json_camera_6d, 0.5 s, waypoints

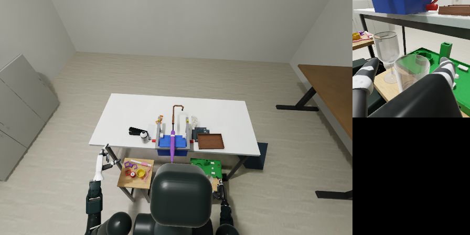R 260 463 1145, -67 -51 55, 75 -49 45, 85, tips 13 43 188, 31 144 187, 7 87 132, -14 98 127, -34 112 121. L -364 201 932, 78 -62 14, -63 -75 19, 99, tips 5 68 195, -8 167 190, 15 94 146, 37 102 140, 57 114 132. Camera 1134, 2 -62 -78
{"right": {"position": [0.260, 0.463, 1.145], "rotation": [-0.038, -0.709, -0.705, 0.746, -0.489, 0.452], "gripper": 0.085, "thumb": [0.013, 0.043, 0.188], "index": [0.031, 0.144, 0.187], "middle": [0.007, 0.087, 0.132], "ring": [-0.014, 0.098, 0.127], "little": [-0.034, 0.112, 0.121]}, "left": {"position": [-0.364, 0.201, 0.932], "rotation": [0.012, 0.230, 0.973, -0.631, -0.753, 0.186], "gripper": 0.099, "thumb": [0.005, 0.068, 0.195], "index": [-0.008, 0.167, 0.190], "middle": [0.015, 0.094, 0.146], "ring": [0.037, 0.102, 0.140], "little": [0.057, 0.114, 0.132]}}

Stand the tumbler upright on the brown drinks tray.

{"right": {"position": [0.256, 0.473, 1.160], "rotation": [-0.068, -0.719, -0.691, 0.749, -0.494, 0.440], "gripper": 0.084, "thumb": [0.013, 0.043, 0.188], "index": [0.031, 0.144, 0.187], "middle": [0.007, 0.087, 0.132], "ring": [-0.014, 0.098, 0.127], "little": [-0.034, 0.112, 0.121]}, "left": {"position": [-0.365, 0.200, 0.930], "rotation": [0.006, 0.216, 0.976, -0.634, -0.755, 0.170], "gripper": 0.099, "thumb": [0.005, 0.068, 0.195], "index": [-0.008, 0.167, 0.190], "middle": [0.015, 0.094, 0.146], "ring": [0.037, 0.102, 0.140], "little": [0.057, 0.114, 0.132]}}
